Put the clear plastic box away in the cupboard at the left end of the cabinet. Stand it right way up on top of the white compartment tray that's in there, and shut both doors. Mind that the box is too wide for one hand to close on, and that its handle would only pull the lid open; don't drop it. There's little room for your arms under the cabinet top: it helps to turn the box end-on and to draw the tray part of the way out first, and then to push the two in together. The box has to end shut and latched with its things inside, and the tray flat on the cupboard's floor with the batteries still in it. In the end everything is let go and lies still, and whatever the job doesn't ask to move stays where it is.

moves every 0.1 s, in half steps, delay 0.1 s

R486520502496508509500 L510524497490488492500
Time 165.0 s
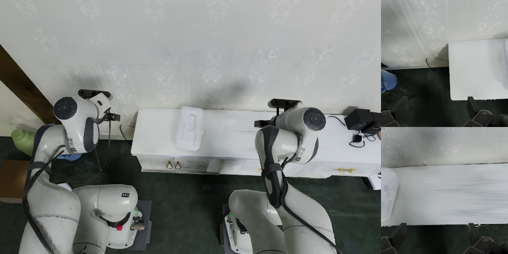C559 R593714372499589546600503496088e568665224 L411714380500588548600503494088e424666229

R470540506493514520500 L517548495479476485500
R443578511484528540500 L533586491464456474500
R418604519477538554500 L544610493453442469500
R401626526471548562500 L548626494444430469500
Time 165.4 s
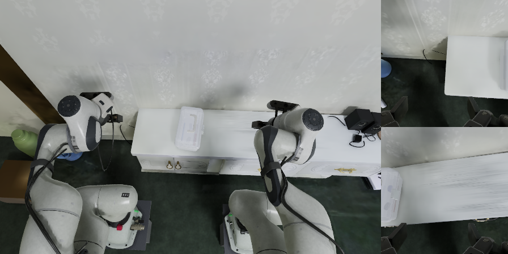C559 R589720372493590542598514487088e569663226 L414721378502592540600495508088e424662232

R393638532463554564500 L547632496438424471500
R391642533457558563492 L547628498436422476492
R391644533452560562492 L548622500435420480492
R394642528449562557484 L549620499437418481484
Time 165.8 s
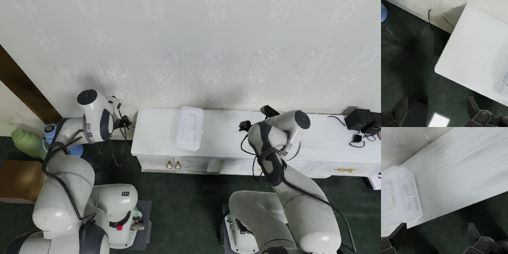C559 R573740374472591531582539458084e574653238 L421741375505599514587489547084e428649249

R396640521446564554491 L553620498440418483492
R397636511445568550484 L556622492444416484484
R400632504444570546491 L556620485446412485492
R401628493442572540484 L557620481453410486484
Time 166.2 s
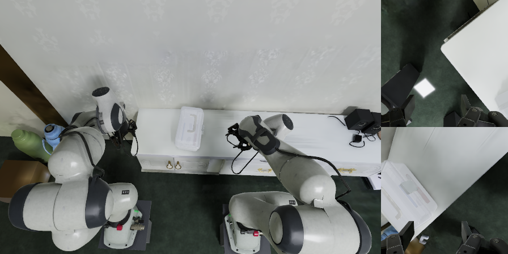C559 R556761375454587519550543425068e579641261 L428761372513598488559502581067e428639274

R401624485443572536491 L556620477459408484492
R403614476444572529484 L554620469464408481484
R407608471445570525492 L553620457467406478492
R411598461447568518484 L547618444471410475484
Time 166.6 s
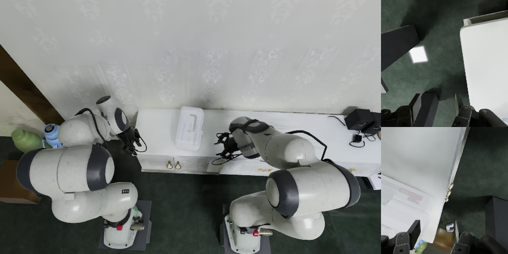C559 R540778370441580513511524404051e578637283 L437779367531593478517518597051e426637294

R412594455448568516491 L543612435476412471491
R412588449451566511484 L537604436478418471484
R415584444453564510491 L534600439480426472491
R415586446453564510492 L535602452481430474492
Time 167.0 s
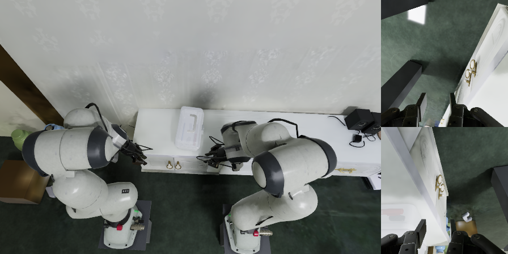C559 R527792362437577514476498403035e571638299 L445795359554583486477531592034e422639309

R416590448453566510500 L538606463479432476500
R413604459452570515500 L541614481476430479500
R407616469451574519500 L544622493475430484500
R411630492453576525500 L544624519477430490500
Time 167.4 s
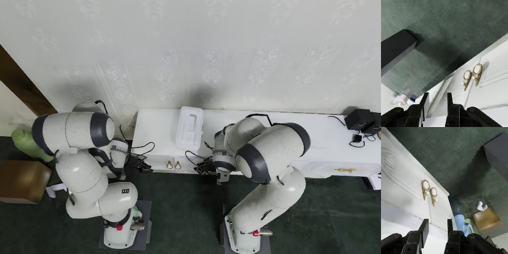C559 R514803354437575519445475420031e560643311 L452809353567574501450544574030e418646327

R419642513455576526500 L549622537478432495500
R433648543462570529500 L552616555481434499500
R445650564466566530500e447650661 L552608563484434502500
R454646578471562530500e471656650 L553606569488432501500
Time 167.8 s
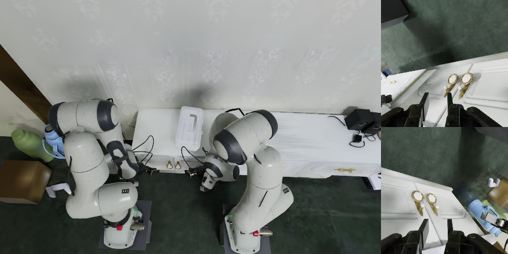C559 R502821356435571527427452451031e548657330 L459825358565574519428552545030e416660347

R461640589473560532500 L556602570492428500500
R470616580479550530500 L551590561495436495500
R474594567484542525500 L544582550497444495500
R480556542490528517500 L527556532499464496500
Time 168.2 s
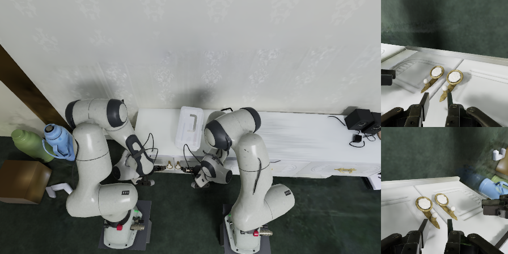C559 R497840367433565536426436478031e545677349 L466838368555575537417554514030e418673359

R483524523492518510500e515536527 L513534519499482498500
R489502511496512507500e515510510 L504514509502492499500
R492488508497508505500 L500500508
R498486507499508502500 L498494507
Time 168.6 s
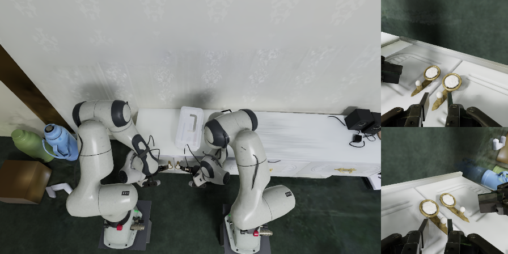C559 R496846371432563539428432485031e545686354 L469844370552574542417556504030e419681364

R497488505499506502500 L499494504
R499488502 L499494502
R501490502 L500494500
R502490501 L501494498
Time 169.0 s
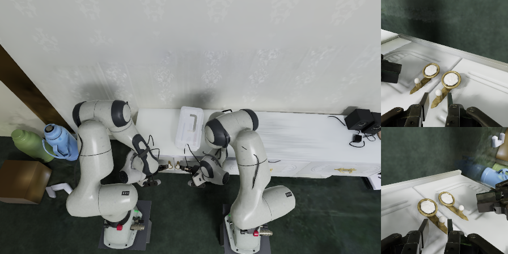C559 R495846371433562540429431487031e546686354 L469844372551574543417555503030e419681364

R502492501 L501494496
R501492498 L501494496
R503494495 L501496496
R502496493 L499496498
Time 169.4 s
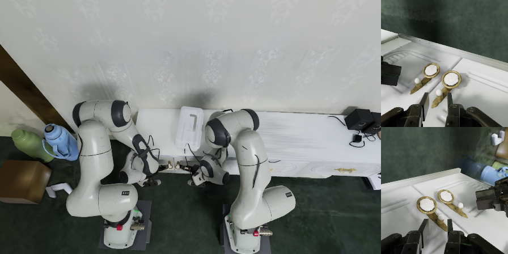C559 R495845372433562541429431487031e547685354 L469844371551574544417555504030e419681364

R503498495 L500496500
L498496501
L499496502
L499496502
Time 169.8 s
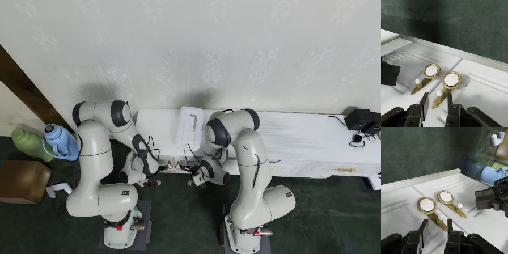C559 R495845371433562540429431487031e547685354 L469844371551574544417555503030e419681364

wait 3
R487510507 L506508509
R475520517500502500500 L512518515
R463530524 L521532525
R452542529 L528544534
R449552526499500498500e486556518 L531554533
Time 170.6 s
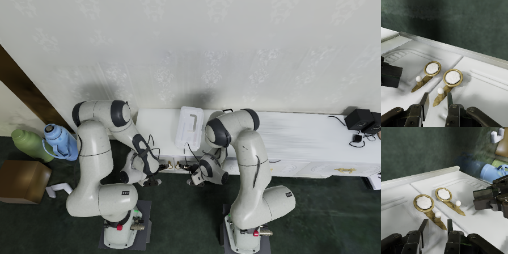C559 R493844374433561542429431488031e546685354 L470843373551573545417556504030e419681364

R448560524e487564522 L534566526
R463556516497500497490 L528564513494502502490
R478550510499500496490 L520558505492502502490
R485540506501498498470 L512550499492502502471
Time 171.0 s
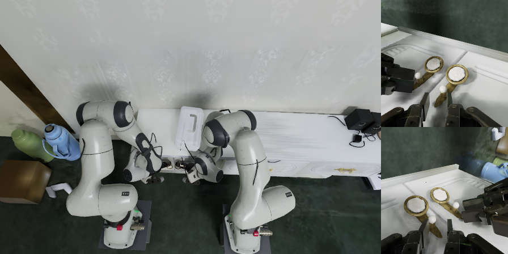C559 R488847377434562542429431490025e545688355 L473846378551572546417556504025e421684365

R476532504502496499479 L512542497494504502480
R476530504502496499481e507538519 L514538496494504502481
R472526503504496501488e507536517 L522534496496504499492
R472526503504496501488 L522534496496504499492
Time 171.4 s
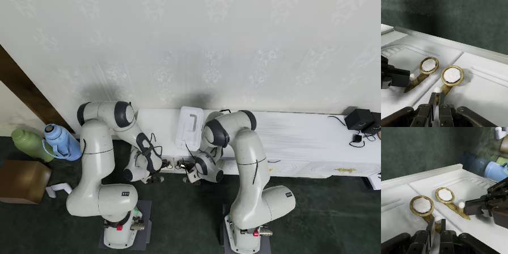C559 R489849377435563542428431492012e546689356 L472848378550573546416555503008e421685366

R470526504504494501488 L522534496496504499492
R470528504504494501490 L522534496496504499492
R470528504504494501490 L522534496496504499492
R470528504504494501490 L522534496496504499492
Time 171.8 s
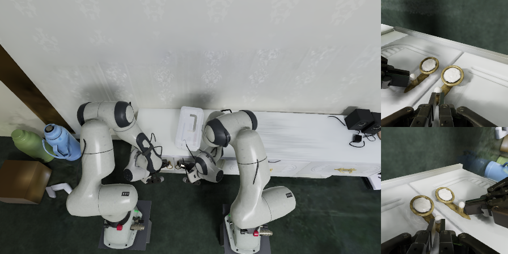C559 R490849377435563542428431492011e546689356 L472848378550573546416555503008e421685366

R470528504504494501490 L522534496496504499492
R473526501504494501519 L521530492496504499522
R475522498504494501519 L518528489496504499522
R473526499504494501519 L520530491496504499522
R476528502504496501509 L519534493496504499510
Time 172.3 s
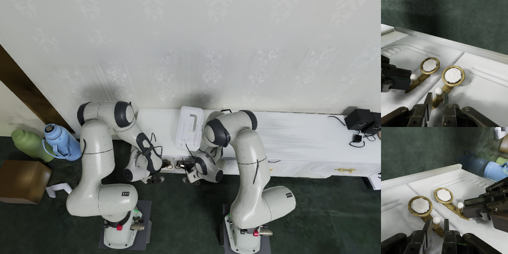C559 R488848377435563542428431491026e546689356 L473848378550573546417555503025e421685366

R485530504e513538519 L513536494
R485530504e513538519 L511536495
R485530504 L510534497
R485528504 L510534497
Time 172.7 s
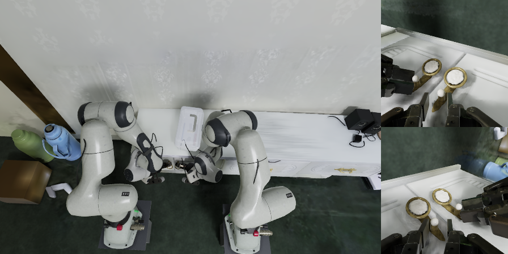C559 R488849377434563542428431491030e547690357 L473848378551573546417555504030e421686366

R485528504 L510534497
R484526502 L509534496
R484524502 L509532496
R484520500 L505526495
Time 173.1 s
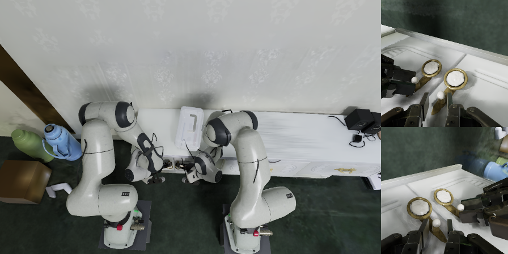C559 R488850377435563543428431490030e548691357 L474850378551573545417556503030e421687366

R484516500 L503516495
R485510498 L503506497
R485504498 L503498497
R500500500500500500500 L500500500500500500500
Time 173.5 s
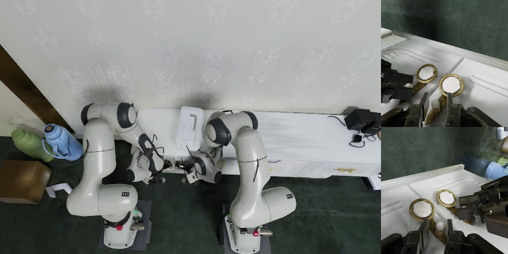C559 R488852378435563543427432490030e548693358 L474853378550574544417555503030e422690368

hold
R502498499
hold
R504496499
R506494498
R508494498
R510492497
R508492498
R507490496500500500470 L502500499500500500470
R505490495501498502470 L501498498500502500470
R504488493501498502470 L503498495500502500470
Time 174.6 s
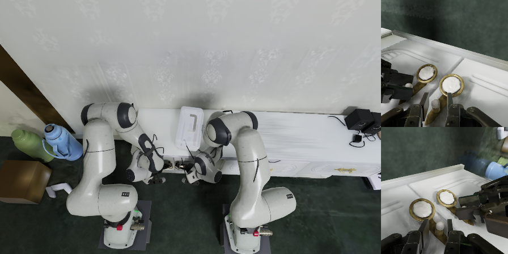C559 R488852378435563543427432490030e549693358 L474853378550574544417555503030e422690368

R501486489 L505496495
R504486474500488500490e519488503 L502496477500514500490
R507486457500478500490e521486503 L498496461500524500490
R516486426499462498490 L488496431500542500490
R522486401499452498490 L479496406500554500490
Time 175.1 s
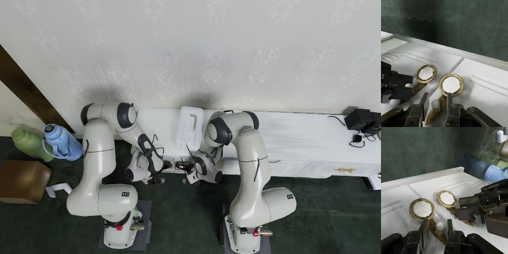C559 R488852375433563540428432486030e550693359 L474853376553574541417555507030e421690368

R534486386501446496490 L468496393500562500490
R544486377500444494490 L456496388500564500490
R556488374502442491490 L446496390500564500490
R568488373501440489490 L437496395500564500490
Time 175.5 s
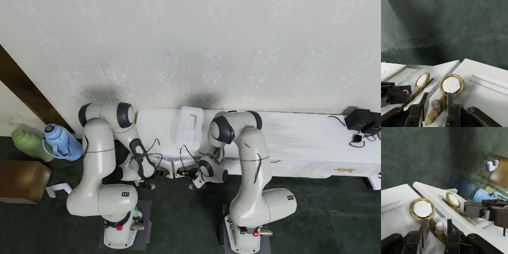C559 R491852363426563524433433468030e553693360 L469853362563574523423555532030e420689367

R579488376501440489490 L429496403500562500490
R590488379501440489490 L422496409500562500490
R602488386501440489490 L414496417501562502490
R610488392501440487490 L407496423501562502490
